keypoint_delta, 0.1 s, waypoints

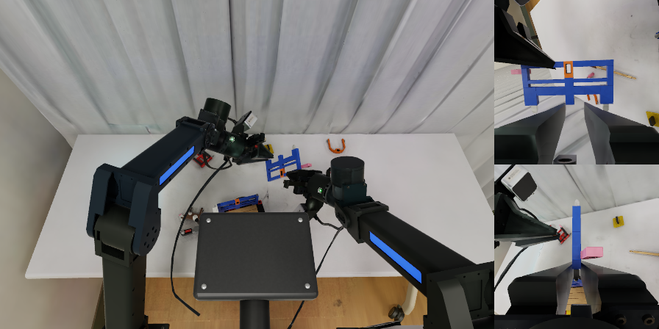R 113 636 361, -55 54 64, 81 54 24, 8. L 53 631 407, 83 56 4, -55 80 23, 21. Camera 852, 0 85 52, 100 0 0

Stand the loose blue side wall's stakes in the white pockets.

R495479508488523461472521447 L459494466481506546483518550
